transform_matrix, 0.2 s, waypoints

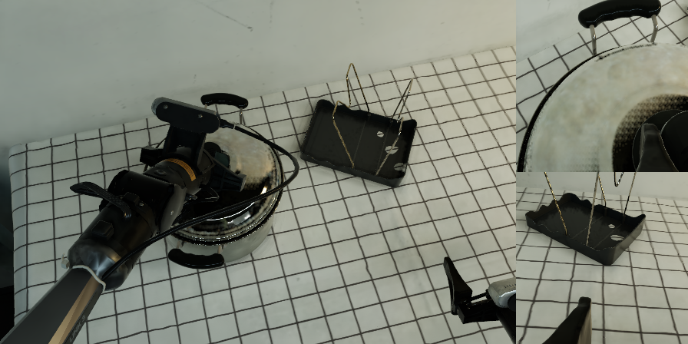R 171 -310 153, 94 -6 -33, -3 -99 11, 100. L 404 39 195, 60 -38 -70, -54 -84 -1, 36. Camera 25 59 816, 47 -12 -87, -24 -97 0
right matrix: 0.339 -0.028 0.940 0.171 0.098 -0.993 -0.064 -0.310 0.936 0.114 -0.334 0.153; gripper: 0.100
left matrix: 0.589 -0.539 0.602 0.404 -0.381 -0.843 -0.381 0.039 0.712 -0.005 -0.702 0.195; gripper: 0.036

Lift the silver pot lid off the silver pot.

left matrix: 0.638 -0.504 0.582 0.403 -0.310 -0.860 -0.404 0.038 0.705 0.077 -0.705 0.248; gripper: 0.000
